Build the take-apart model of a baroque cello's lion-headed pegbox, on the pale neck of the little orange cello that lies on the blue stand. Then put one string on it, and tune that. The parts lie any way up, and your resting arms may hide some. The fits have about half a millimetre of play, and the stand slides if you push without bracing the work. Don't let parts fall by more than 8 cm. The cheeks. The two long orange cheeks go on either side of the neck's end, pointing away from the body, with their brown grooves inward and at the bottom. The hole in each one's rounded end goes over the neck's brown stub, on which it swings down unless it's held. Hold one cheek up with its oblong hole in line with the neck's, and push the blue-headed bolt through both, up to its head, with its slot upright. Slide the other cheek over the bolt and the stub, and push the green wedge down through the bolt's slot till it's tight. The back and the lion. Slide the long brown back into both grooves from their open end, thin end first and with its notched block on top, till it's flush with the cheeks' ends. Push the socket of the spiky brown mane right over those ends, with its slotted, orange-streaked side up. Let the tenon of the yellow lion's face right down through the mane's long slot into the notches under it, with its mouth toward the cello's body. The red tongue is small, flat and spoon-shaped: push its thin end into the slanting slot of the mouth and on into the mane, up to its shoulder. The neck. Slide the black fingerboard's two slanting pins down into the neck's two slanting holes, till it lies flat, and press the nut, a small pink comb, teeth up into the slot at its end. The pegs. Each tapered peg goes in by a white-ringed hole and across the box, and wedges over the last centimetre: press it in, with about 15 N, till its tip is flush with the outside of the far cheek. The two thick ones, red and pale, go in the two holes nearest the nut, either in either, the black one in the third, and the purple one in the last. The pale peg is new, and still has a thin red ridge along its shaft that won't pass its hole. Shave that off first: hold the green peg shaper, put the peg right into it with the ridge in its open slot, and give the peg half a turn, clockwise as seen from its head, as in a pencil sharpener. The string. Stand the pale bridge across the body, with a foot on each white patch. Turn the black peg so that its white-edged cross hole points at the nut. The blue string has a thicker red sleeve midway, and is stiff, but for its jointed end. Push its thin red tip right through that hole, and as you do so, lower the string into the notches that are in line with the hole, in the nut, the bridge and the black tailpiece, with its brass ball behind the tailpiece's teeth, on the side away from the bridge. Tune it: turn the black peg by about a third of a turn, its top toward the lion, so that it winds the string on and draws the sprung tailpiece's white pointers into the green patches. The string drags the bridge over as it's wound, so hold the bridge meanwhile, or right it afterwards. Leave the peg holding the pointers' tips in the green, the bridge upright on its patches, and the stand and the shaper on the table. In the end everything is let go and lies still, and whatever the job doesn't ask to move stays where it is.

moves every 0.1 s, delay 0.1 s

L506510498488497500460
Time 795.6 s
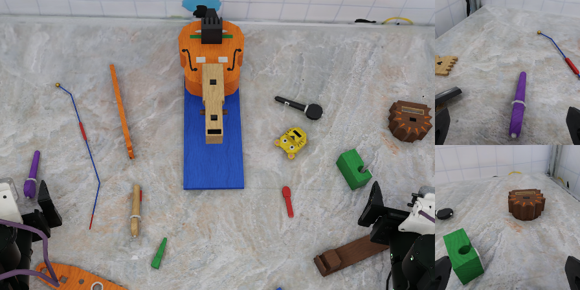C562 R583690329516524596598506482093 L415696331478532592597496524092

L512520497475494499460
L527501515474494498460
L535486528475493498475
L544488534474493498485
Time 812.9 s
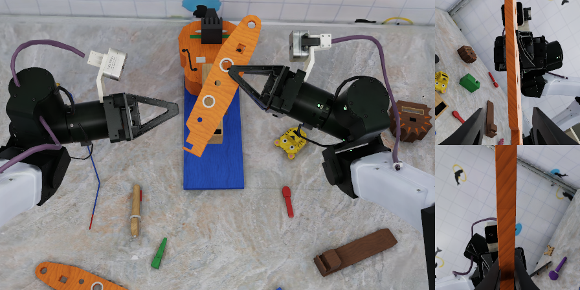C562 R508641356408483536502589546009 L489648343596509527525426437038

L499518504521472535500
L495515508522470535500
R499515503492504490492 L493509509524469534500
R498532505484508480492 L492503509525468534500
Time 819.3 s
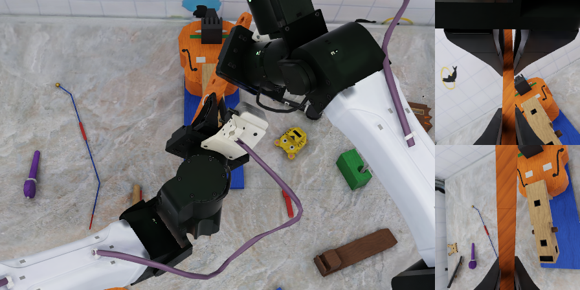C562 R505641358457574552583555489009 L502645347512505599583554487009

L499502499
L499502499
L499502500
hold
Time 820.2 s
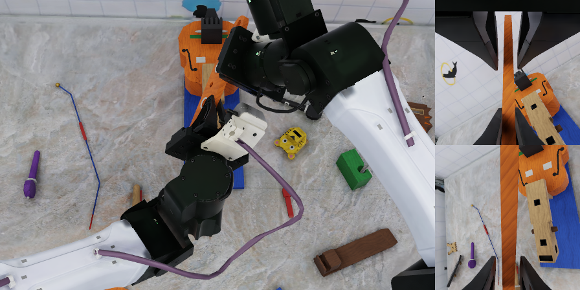C562 R505641358457574551583555490020 L501648347509508599582555488009

R507490492500499500500 L505490497503503498492
R512480485500498500500 L505489497503504498492
R513478478504490499519 L492497490498504499492
R512473473510482500519 L480506482493505499492
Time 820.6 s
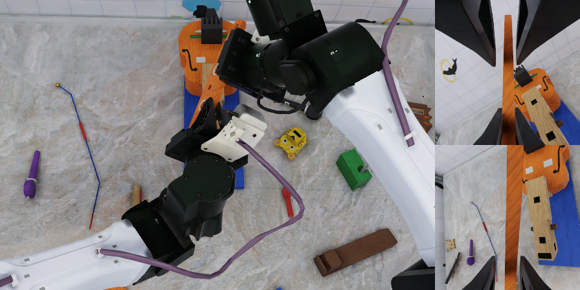C562 R505642356456576548584553493028 L501649347508509599582556488009

R515484466516471499510 L465507473490505499492
R516498464520462498500 L456502468489505498492
R516512465520458496500 L461494473493504496492
R514518466520456496500 L469494478495504496492
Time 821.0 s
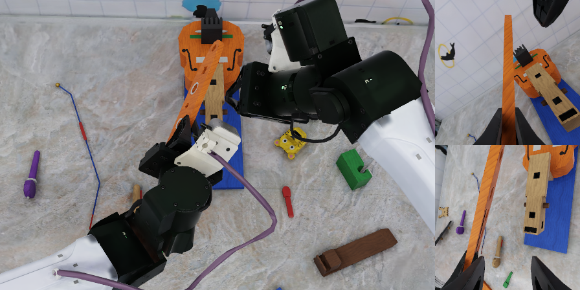C562 R511646342446575538584549524038 L488650340508519598582554483009

R513520466520455496500 L484499487498504497492
R514521463520455497500 L493501492499505499492
R514520463521455498500 L499500496500504499492
R515521462520455498500 L499497496501504498492
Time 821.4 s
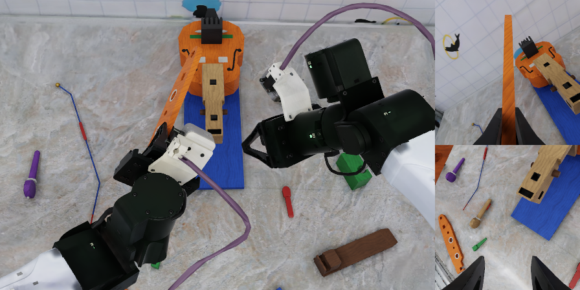C562 R517659330438576520568539562038 L484651337509522597582553481009

R515522462520454497500 L499495497501504498492
R516525461518455497500 L499495497502504497492
R518528457516455496500 L499494497502504497492
R521530454514456495500 L499494497502504497492
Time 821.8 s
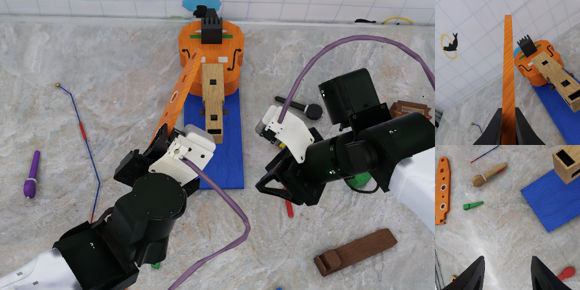C562 R522670320436577505535523591038 L484651337510522597582554480009

R520530453513456495500 L500492497502503497492
R520530453513455494500 L501491498503502497492
R521531453512456494500 L501493500502501498492
R522532454511457493500 L501497500
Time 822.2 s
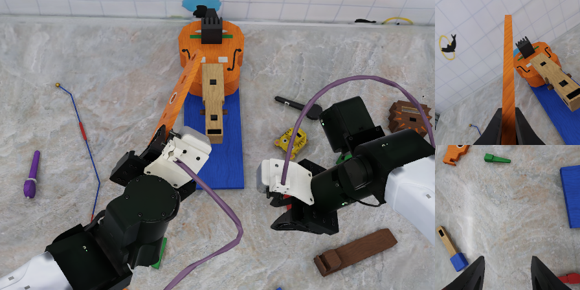C562 R527681309442581490494508599038 L484650336512521597583552478009

R523533455510460492500 L501498500
R523532457509462491500
R520527460507467492500
R518522465505473492500
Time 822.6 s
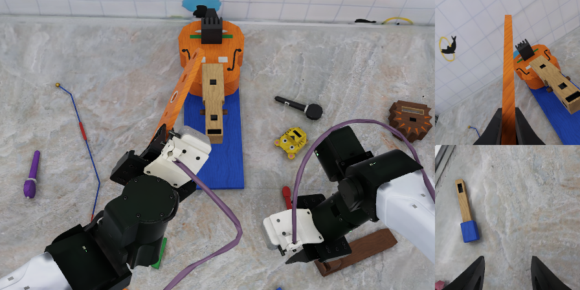C562 R532693297454586478457500590038 L484650336513520597583551478009

R515514472503481494500
R512509477501488495500
R509503484500494496500
R507500489499497497500
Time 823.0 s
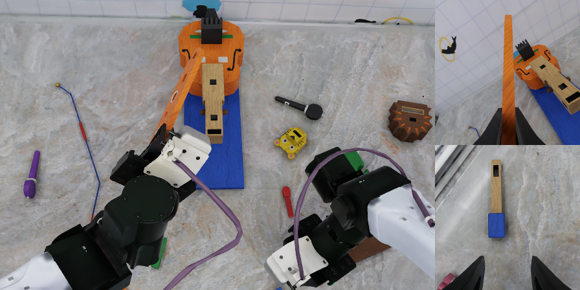C562 R534697291461588474443499582038 L484650336513520597583551478009

R506498492
R506498492498500498500
R506498492498501497500
R506498492498501497500
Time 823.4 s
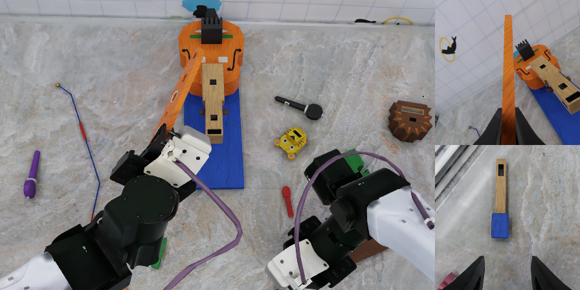C562 R535697291461588474442498581038 L484650336513520597583551478009

R505498493498501497500
R504499493497501498500
R504500492496501498500
R503500493496501498500
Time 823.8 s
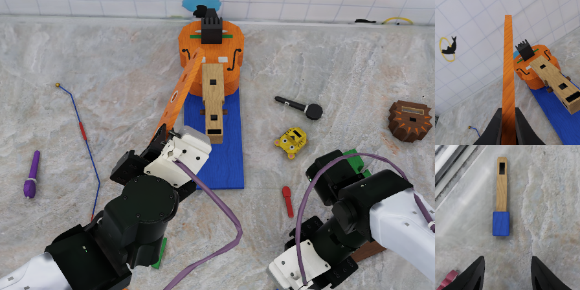C562 R535697290462589474442499581038 L484650336513520597583551478009

R502499495497501499500
R501499497
hold
hold
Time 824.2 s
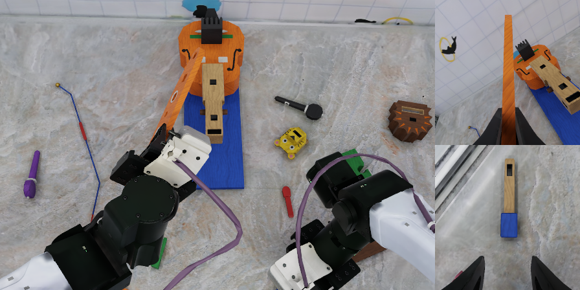C562 R536697289463589472442501581038 L484650336513520597583551478009

hold
hold
R492508502502502501500
R484517503504503502500
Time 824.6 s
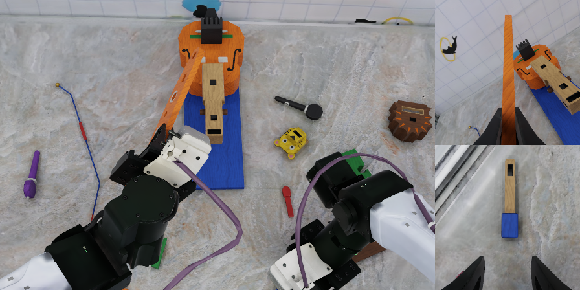C562 R535698288463589471443503582038 L484649336512520597583551479009

R481524501504502503500
R480525503505501503500
R483521506505501503500
R485518506504501503500
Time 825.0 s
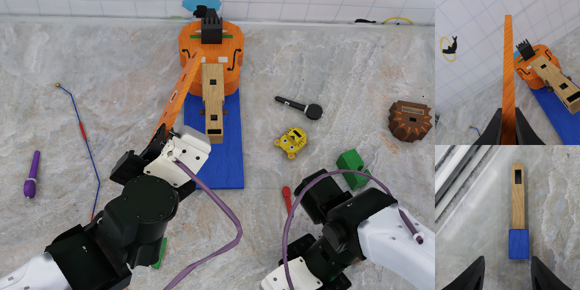C562 R532704284464589472443502582038 L484649336512520597583551479009

R488517506502501502500
R490516504
R492512505
R493509506
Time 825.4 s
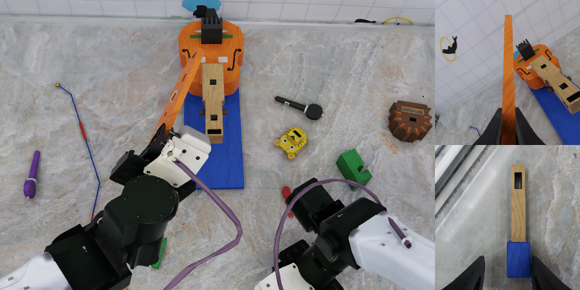C562 R531707283464589472443503582038 L484649336512520597583551479009

R493506508
R493506507
R494506506
R494506506
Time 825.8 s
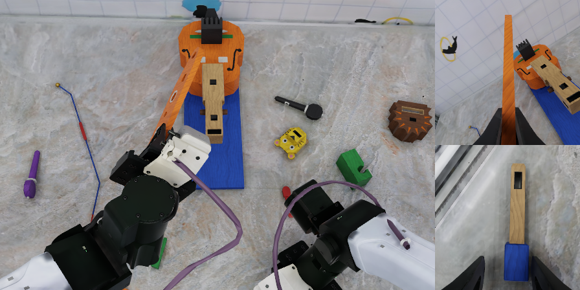C562 R531707284463589473443502582038 L484649336512520597583551479009

R495504505
R496502504
R497500502
hold
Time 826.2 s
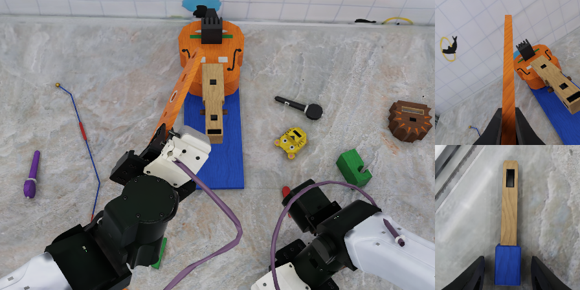C562 R530709285463589474443500582038 L484649336512520597583551479009

hold
hold
R500500500499500500462
R501499501499500500462
